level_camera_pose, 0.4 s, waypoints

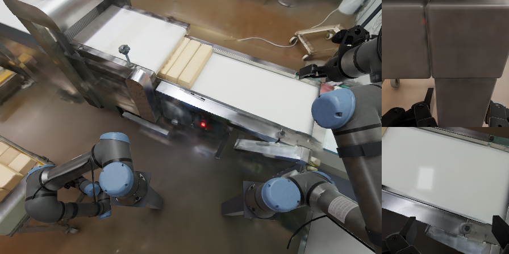R 440 493 451, 4 87 49, 100 1 -10, 88. L -823 1285 287, -85 35 40, 42 0 91, 53. Camera 920, 2 89 46, 100 -2 0
R610623363504587549600501490088 L294821322415535540542500591053

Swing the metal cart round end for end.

L293821326416535540543500590053
